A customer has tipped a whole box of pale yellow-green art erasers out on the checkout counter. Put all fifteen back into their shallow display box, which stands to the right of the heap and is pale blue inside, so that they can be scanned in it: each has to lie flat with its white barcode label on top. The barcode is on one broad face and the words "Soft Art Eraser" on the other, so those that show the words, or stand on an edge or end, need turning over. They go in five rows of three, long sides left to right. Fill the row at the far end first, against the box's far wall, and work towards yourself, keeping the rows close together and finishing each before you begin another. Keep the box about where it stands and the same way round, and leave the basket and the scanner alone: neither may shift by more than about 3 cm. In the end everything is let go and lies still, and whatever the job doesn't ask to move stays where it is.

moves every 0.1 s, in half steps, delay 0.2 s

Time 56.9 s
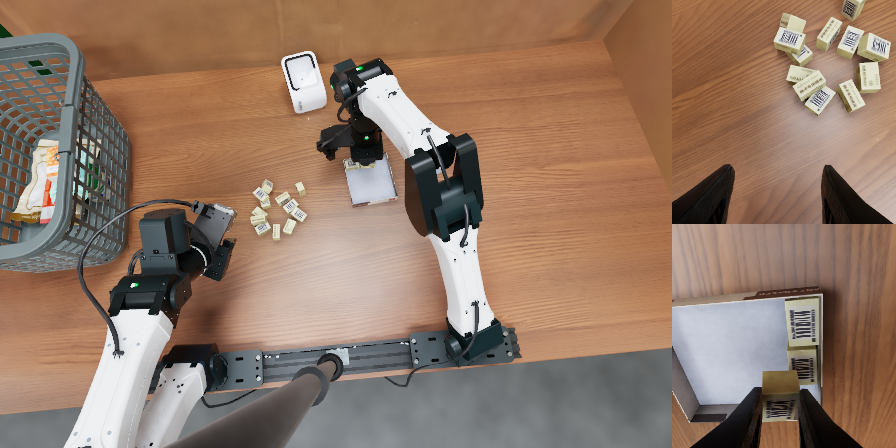C571 R522690357509600497494503600020 L448674306516582555591509459048

R533510518510484468490 L576524542487550511500
R522510509505488476504 L554510533494538508500
R516508503503492482500 L554508533494538508500
R510504502503494488490 L561512531492540508500
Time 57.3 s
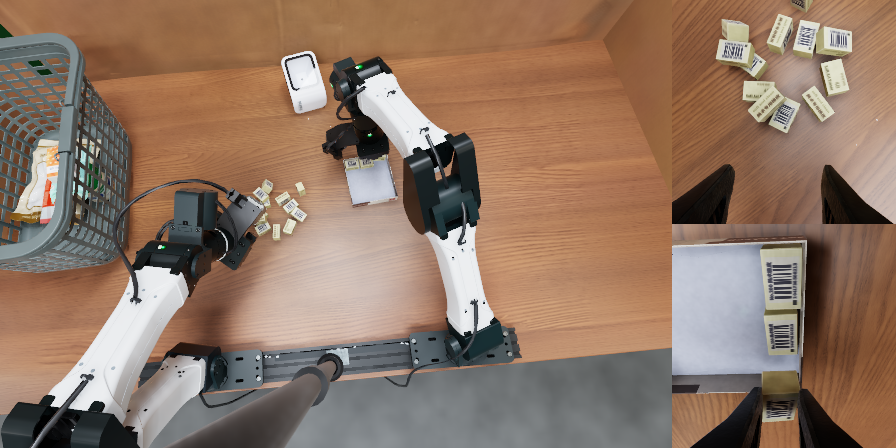C571 R527691361521598503488500599020 L458680311522589541579508439048

R506502502504496490490 L555512525492534508500
R504502500502496490504 L547514520492530506500
R504502500502496490500 L543510520494528506500
R502502498502496492490 L543512520494526506500
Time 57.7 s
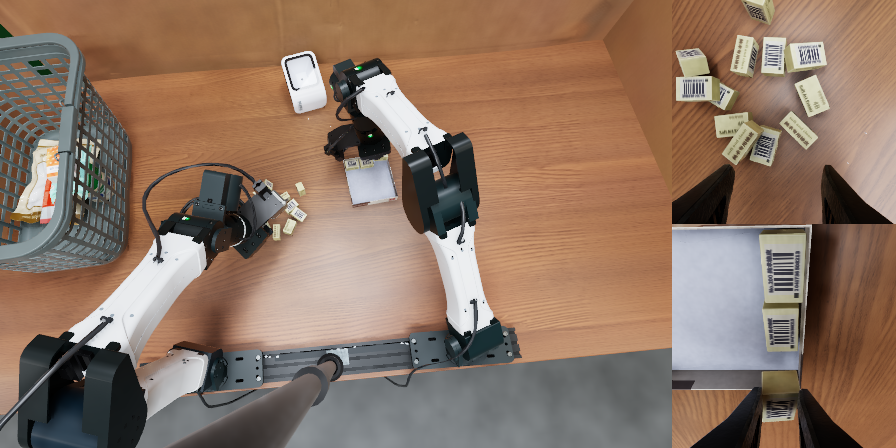C571 R528691361523597503487500599020 L465683315524592532568507427048

L539512516494524504500
R500504496500498498504 L531508514496520502500
R502504496 L525506513496518502500
R502502498500500500490 L523506511496516502500
